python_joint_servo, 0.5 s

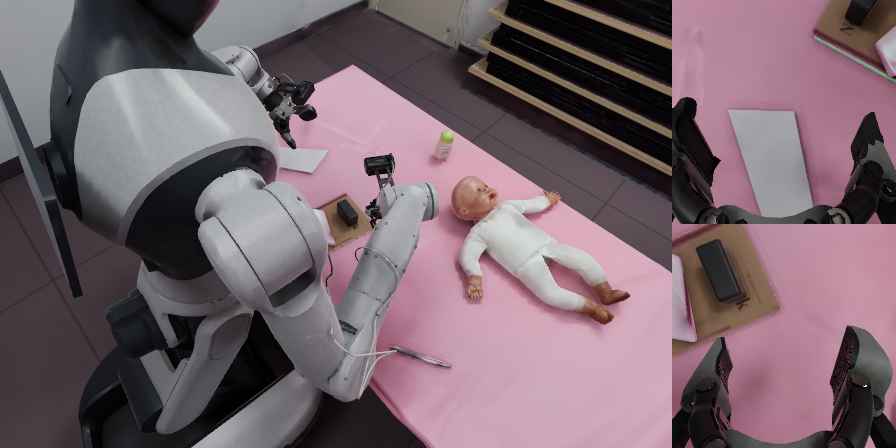R joints -77 -68 71 -113 -57 -34 74, 382 -85 138, 31 52 -80, 89 -46 4, 83. L joints 95 -54 -97 -110 53 -56 -46, 368 244 164, 40 -61 -69, -88 -47 -9, 110. Camera -83 -490 900, 36 47 -81, 79 -61 0
right.servo_j([-1.351, -1.181, 1.240, -1.976, -1.003, -0.594, 1.294])
right.gripper.move(0.083)
left.servo_j([1.655, -0.943, -1.688, -1.926, 0.919, -0.969, -0.804])
left.gripper.move(0.110)

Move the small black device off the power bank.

right.servo_j([-1.154, -1.232, 0.969, -1.825, -0.965, -0.618, 1.350])
right.gripper.move(0.073)
left.servo_j([1.572, -0.763, -1.451, -1.880, 1.027, -0.995, -0.576])
left.gripper.move(0.106)
